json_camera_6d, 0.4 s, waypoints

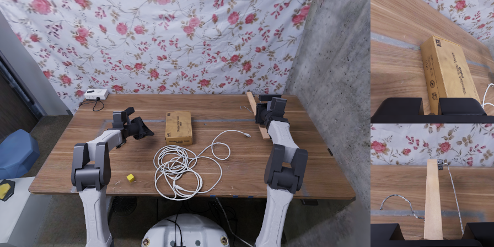R 383 -26 1014, -1 -30 95, 100 -3 0, 26. L -172 56 1008, 60 -13 79, 72 -35 -60, 0. Camera 837, -2 -70 -71
{"right": {"position": [0.383, -0.026, 1.014], "rotation": [-0.033, -0.952, -0.303, 0.999, -0.034, -0.003], "gripper": 0.026}, "left": {"position": [-0.172, 0.056, 1.008], "rotation": [-0.353, -0.929, 0.110, 0.722, -0.345, -0.600], "gripper": 0.000}}

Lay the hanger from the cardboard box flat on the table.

{"right": {"position": [0.424, -0.011, 1.061], "rotation": [0.074, -0.950, -0.304, 0.984, 0.119, -0.135], "gripper": 0.000}, "left": {"position": [-0.163, 0.068, 1.042], "rotation": [-0.365, -0.926, 0.094, 0.733, -0.348, -0.584], "gripper": 0.000}}
